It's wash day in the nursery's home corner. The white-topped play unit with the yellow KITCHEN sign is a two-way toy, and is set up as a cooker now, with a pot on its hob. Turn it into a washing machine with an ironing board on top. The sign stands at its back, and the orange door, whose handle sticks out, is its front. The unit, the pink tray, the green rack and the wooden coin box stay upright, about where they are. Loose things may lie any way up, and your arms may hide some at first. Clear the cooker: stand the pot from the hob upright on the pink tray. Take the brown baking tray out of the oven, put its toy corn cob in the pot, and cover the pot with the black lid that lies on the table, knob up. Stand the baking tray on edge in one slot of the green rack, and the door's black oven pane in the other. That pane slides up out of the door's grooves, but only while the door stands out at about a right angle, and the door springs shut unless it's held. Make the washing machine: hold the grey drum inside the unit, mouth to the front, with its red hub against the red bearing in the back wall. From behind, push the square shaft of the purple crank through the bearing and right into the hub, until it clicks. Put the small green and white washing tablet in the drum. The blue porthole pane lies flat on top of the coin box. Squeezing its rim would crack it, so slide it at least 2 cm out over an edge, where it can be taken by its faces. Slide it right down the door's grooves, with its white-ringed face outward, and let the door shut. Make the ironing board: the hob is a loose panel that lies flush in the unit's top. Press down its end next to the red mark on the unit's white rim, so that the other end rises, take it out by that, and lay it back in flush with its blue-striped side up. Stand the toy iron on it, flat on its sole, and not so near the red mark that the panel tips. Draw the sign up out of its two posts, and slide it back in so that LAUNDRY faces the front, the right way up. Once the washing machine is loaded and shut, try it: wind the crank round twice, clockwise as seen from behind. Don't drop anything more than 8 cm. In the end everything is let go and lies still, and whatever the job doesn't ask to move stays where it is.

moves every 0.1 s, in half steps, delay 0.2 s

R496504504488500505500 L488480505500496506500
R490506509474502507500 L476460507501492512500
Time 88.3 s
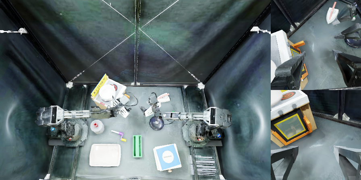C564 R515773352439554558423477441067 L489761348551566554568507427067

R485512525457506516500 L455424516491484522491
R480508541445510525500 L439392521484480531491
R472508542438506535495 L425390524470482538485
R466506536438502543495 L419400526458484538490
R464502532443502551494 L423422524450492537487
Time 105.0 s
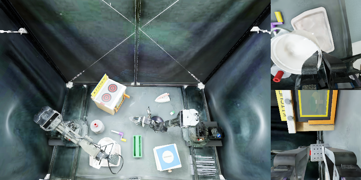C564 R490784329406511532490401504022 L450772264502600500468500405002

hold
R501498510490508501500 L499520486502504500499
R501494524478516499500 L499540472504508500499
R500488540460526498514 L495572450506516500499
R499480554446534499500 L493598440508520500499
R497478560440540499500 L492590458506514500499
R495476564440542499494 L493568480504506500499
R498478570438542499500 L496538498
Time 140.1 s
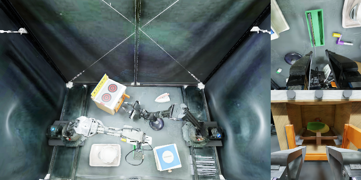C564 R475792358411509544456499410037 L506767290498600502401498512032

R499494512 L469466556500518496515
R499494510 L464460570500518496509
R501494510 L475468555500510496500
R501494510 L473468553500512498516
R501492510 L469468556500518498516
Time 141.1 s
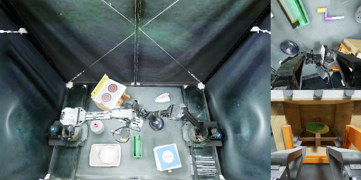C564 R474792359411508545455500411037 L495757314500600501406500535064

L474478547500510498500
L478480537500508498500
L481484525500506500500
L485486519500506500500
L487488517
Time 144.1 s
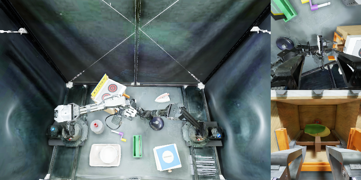C564 R468792362411508545455499411037 L487750328501600501412501547067

R485500515
R487500513
R489500513
R487500511
R491498511
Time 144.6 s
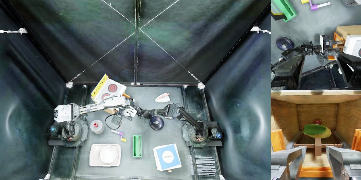C564 R464793364411508545455499411037 L487750328501600501412501547067

R496496508
R500496508
R500496506
R500496506
R500496506
R498496504
R500496506
R500496504
R500496504
R500496504
R500494504
R500498504
R500498504
R500494504
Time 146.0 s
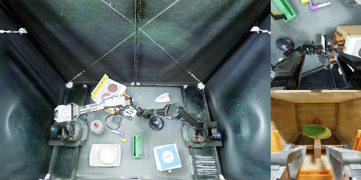C564 R463793365411508545455500411037 L487750328501600501412501547067

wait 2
R500498502500500500464
R500498502500500500464
R500498500500500500478
R500496500500500500489
R500498500500500500489
R500496500500500500489
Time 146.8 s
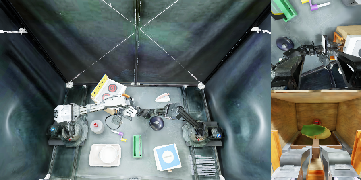C564 R463793365411509545455500411012 L487750328501600501412501547067

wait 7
R498496498
hold
hold
hold
hold
hold
R506496498
R510494495
R514494493
R518494491
R517492489
R517492489
R511492489
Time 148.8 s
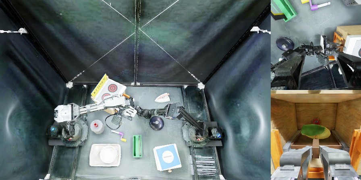C564 R465793364411509545455500411012 L487750328501600501412501547067

R511490487
R513492487
R511494489
R511492487
R513492485
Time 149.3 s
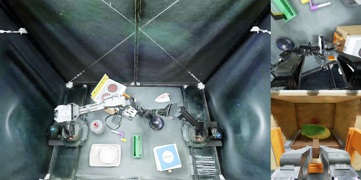C564 R468793364411509546454501411012 L487750328501600501412501547067

R513492487
R513492485
R515492487
R513492487
R513492487
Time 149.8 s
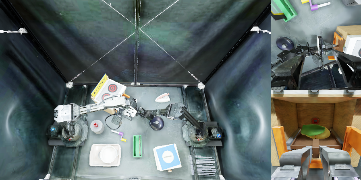C564 R471793362411509545454501411012 L487750328501600501412501547067

R513492487
R513494487
R513494485
R515494485
R513492487
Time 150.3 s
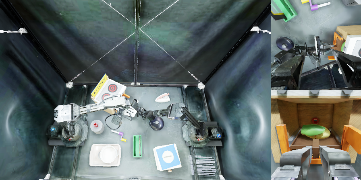C564 R473793361411509546454501411012 L487750328501600501412501547067

R513494485
R515494485
R513494485
R507494490
R504496492
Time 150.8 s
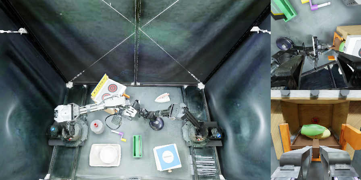C564 R476792360411509546454501411012 L487750328501600501412501547067

R502494492
R502494492
R502494492
R502498492
R500498494
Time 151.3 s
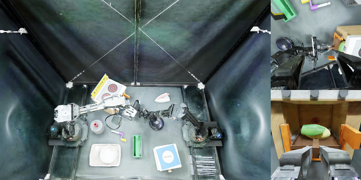C564 R477792359411509546454501411012 L487750328501600501412501547067

R500500494
R500500494
R498500494
R498502494
R498500494
R500502496
R500502496
hold
R498498496
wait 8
R518500491
R535500482
R547498476
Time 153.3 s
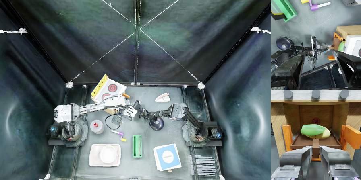C564 R477792358411509545455500411012 L487750328501600501412501547067

R549498475
R549500475
R551502475
R551500475
R553504473
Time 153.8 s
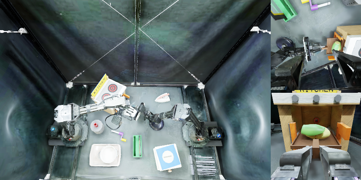C564 R488791353411508545455500411012 L487750328501600501412501547067

R551504473
R553506473
R544502468
R538504458
R525500445
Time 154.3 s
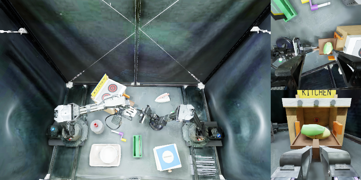C564 R498789347411507545455500411012 L487750328501600501412501547067

R515498433
R509496433
R509500443
R510504455
R509506478
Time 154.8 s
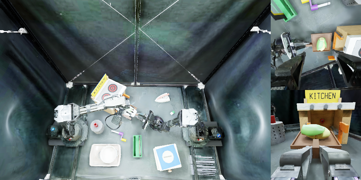C564 R501787333411507545455499411012 L487750328501600501412501547067

R507506484
R507508484
R507510480
R505510480
R505510484
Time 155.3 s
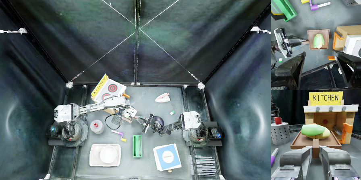C564 R502785328411507545455498411012 L487750328501600501412501547067

R505508486
R505512486
R505512486
R504512492
R504512498
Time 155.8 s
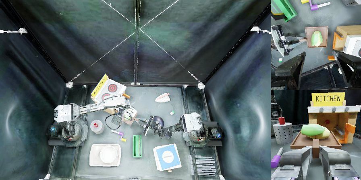C564 R502785324411507545455498411012 L487750328501600501412501547067

R504514502
R504514500
R504514500
R504512500
R504514500
R504514500
R502512500
R502510500
R502510500
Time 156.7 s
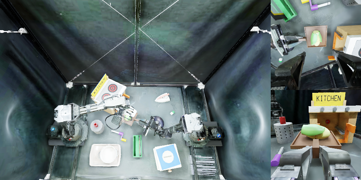C564 R502785324411507545454499411012 L487750328501600501412501547067

R502510500
R502510500
R500510500
R500510500
R502510500
R502510500
R502510500
R500510500
R502510500
R502510500
R500510500
R500510500
R500510500
R502510500
R500510500 L502518504500502500500
R500510500 L504538506
R502510500 L505562512
R502510500 L505580518498502502500
R502510502 L505578518
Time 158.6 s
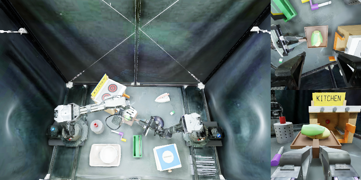C564 R502785324411507545454499411012 L488755329502600501412501548067

R500510500 L503582518498502504500
R500510500 L503580516
R500510500 L503564512
R500510500 L499556510
R500510500 L496552508
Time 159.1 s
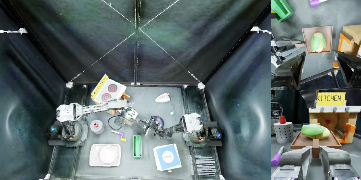C564 R502785324411507545454499411012 L490769331502600500413501550067

R502510500 L496550508
R500506500 L494544508
L494538506
L496534508
L494530506
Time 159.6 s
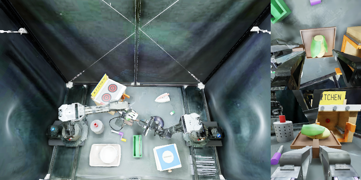C564 R502786324411508545454500411012 L490777331502600500413501550067

L494524506
L494524506
L494526508
L494526508
L494520506
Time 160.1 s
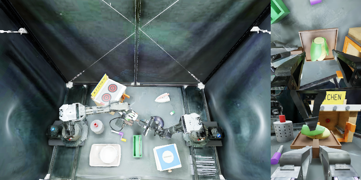C564 R503786324411508545455500411012 L490781331502600500413501550067

L494516508
L492512506500500502494
L492512506500500502494
L494510506500500502488
L494508506500500502488
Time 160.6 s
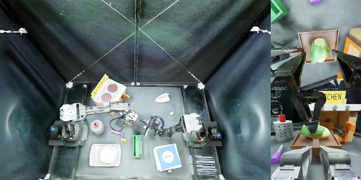C564 R503786324411508545455500411012 L490782331502600500414501550062

L494508506500500502488
L494508506500500502488
L494508506500498504488
L496506506500500502488
L494508506500500502494
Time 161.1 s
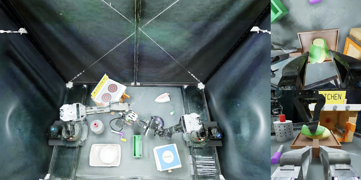C564 R503786324411508545455500411012 L490782331502600501414501550049

L496506506500498502494
L496506504500500502494
L496506506500500502504
L496506506
L496506506
L496506506
L496506506
L496506504
L496506504
L496506504
L496506504
L496506504
L496506504
L496506504
L496506504
L496506504
L496506504
L496506504
L496506504
L498506504
L496506504
L498504502
L496504502
L498504502
L498504502
L498504502
L498476502
L498448502
L502424502
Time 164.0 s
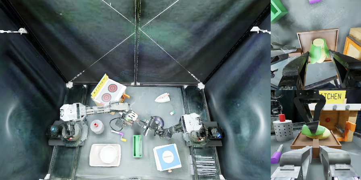C564 R503786324411508545454500411012 L490783332501600500414500550049

L506408502
L488426463502508494500
L468452426500518494500
L452478388500526494500
L447494367500532494500
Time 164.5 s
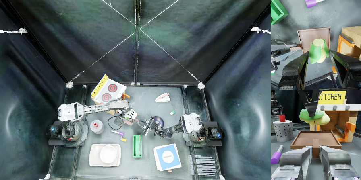C564 R502786324411508545454500411012 L486771329499600500415499552049

R500490492490494497490 L441504363500534496500
R499478482480490491490 L437506365500532496500
R498458464465480482490 L437506367500530496500
R499450450455474474490 L435506367500530496500
R501448446456470466490 L435508367500530498500
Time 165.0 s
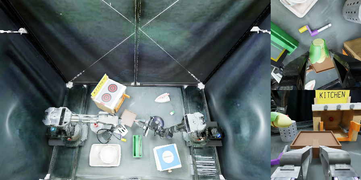C564 R501782320409517538461493408012 L473773301500600501430500571049

R503452446460470460490 L435510367500532498500
R489436450470472466490 L435510369498532498500
R478422457478474471490 L433512371498532498500
R487444449482470455490 L451520404498522498500
R503472440483466435490 L469530440498514498500
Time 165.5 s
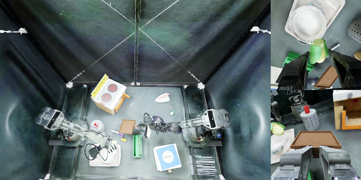C564 R500771307411545510477476406012 L461776276501600501446500584049

R507478436488466429490 L487538475
R503472442496470432490 L493546486
R497476448505474438490 L495534490
R497480448507474440490 L495518490
R495482448509476443490 L495506490
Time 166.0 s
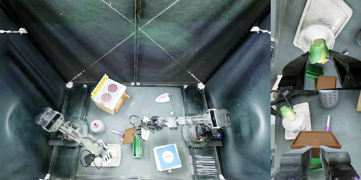C564 R501763293445583486489476403012 L456783267502600499453501588049

R495484452511480445490 L495504490
R496484458515484449490 L496504492
R498486460517486451490 L496504492
R498488460518488457490 L496504492
R498490462518490461490 L496504492
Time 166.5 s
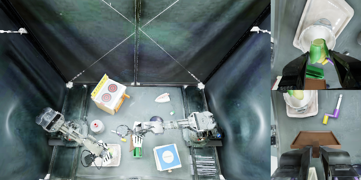C564 R501760283485598490497489401012 L456783267502600499453501588049

R500496468514494469490 L496504492
R501504474513496473490 L496502492
R501518486507498486490 L496502494
R500530496504500494490
R498522500
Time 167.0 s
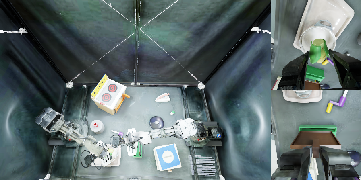C564 R501762277508600500503500400012 L456784266502600499453501588049

R502514502
R504506500
R504504500
R504504502
R504502500
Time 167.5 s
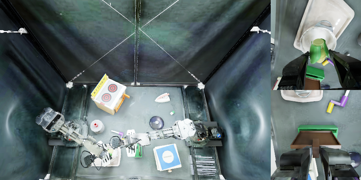C564 R500764277508600500502500400012 L455784266501600499453501588049

R504502500
R504502500
R504502500
R504502500
R504502500
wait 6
L502520500
L502542498
L502552498
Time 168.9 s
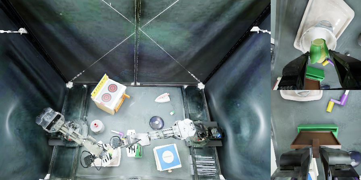C564 R501765277509600501502501400012 L455785266501600499453501588049

L502550500
L500530500
L500526500
L500526500
L500528500
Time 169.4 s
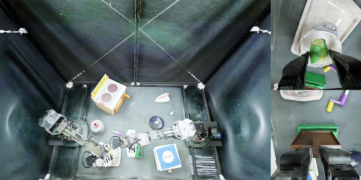C564 R501765277509600501502501400012 L455794265501600499453501588049

L500518500
L500514500
L500516500
L500518500
L500518500
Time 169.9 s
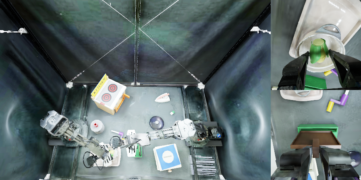C564 R501765277509600501502501400012 L456798265501600499453501588049

L500516500
L500512500
L500506500
hold
hold
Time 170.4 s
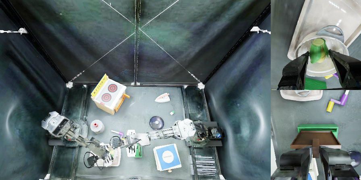C564 R501765277509600501502500400012 L456801265501600499453501588049

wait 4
R500504500
R498510500
R498512500500502502490
R498512500
R498508502
hold
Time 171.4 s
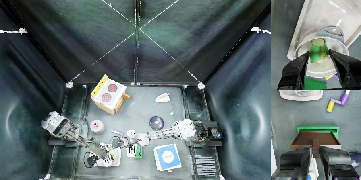C564 R500767277509600501501500400012 L456801265501600499453501588049

R500496502
R500496500
R500494500
R500494502
R500494502
R500494502
R498492502
R498492502
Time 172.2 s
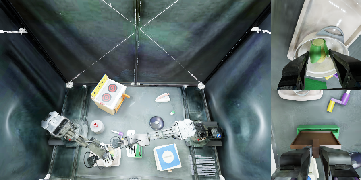C564 R500768277509600501501501400012 L456801265501600499453501588049

R498492500
R498492502
R498492500
R498492500
R498492502
R498492500
R500492500
R498492500
R498492502
R498492500
R498492500
R498492502
R498492500
R498492500
R498492500
R498498500
R498502500
R500508500
R500510500
R502508500
R500508502
R500508502
R500504500
